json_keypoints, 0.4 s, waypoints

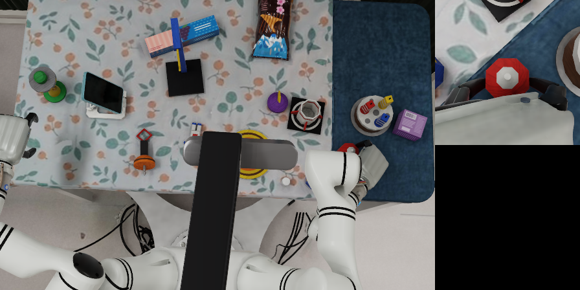R 347 -366 23, 35 36 -87, 72 -69 0, 51, tips -3 67 131, -2 138 138, -12 91 82, -30 90 78, -49 95 76. L 324 442 185, 23 -29 -93, 96 -6 26, 62, tips 16 57 135, 17 136 142, 22 87 83, 39 88 76, 57 95 71. Camera 70 -19 1449, 20 1 -98, 5 -100 0
{"right": {"points": [305.1, -409.3, 126.8, 321.2, -341.4, 22.9, 372.4, -390.5, 23.0], "thumb": [-3.2, 67.0, 131.0], "index": [-2.3, 137.7, 138.0], "middle": [-11.7, 90.8, 82.0], "ring": [-29.8, 90.2, 78.1], "little": [-49.0, 95.4, 76.0]}, "left": {"points": [296.2, 477.0, 296.3, 363.7, 439.8, 195.5, 284.5, 445.1, 174.1], "thumb": [15.6, 56.6, 135.1], "index": [17.4, 136.4, 142.4], "middle": [21.6, 87.0, 83.3], "ring": [38.6, 88.2, 76.2], "little": [56.6, 94.5, 71.1]}}

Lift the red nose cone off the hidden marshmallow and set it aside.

{"right": {"points": [304.8, -409.3, 131.0, 338.5, -358.4, 27.1, 354.5, -373.8, 27.1]}, "left": {"points": [296.3, 476.8, 296.4, 366.4, 439.6, 196.3, 281.7, 445.1, 173.5], "thumb": [15.6, 57.1, 135.1], "index": [17.4, 136.1, 142.4], "middle": [21.5, 87.0, 83.2]}}
